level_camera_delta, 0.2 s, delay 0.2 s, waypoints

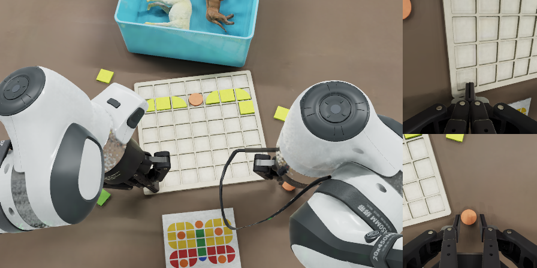R 148 830 344, 3 98 20, 99 0 -13, 31. L -78 841 339, 36 93 5, 93 -37 9, 0. Camera 860, 0 89 46, 100 0 0

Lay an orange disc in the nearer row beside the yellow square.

R499508501500500500500 L502509493499499499501
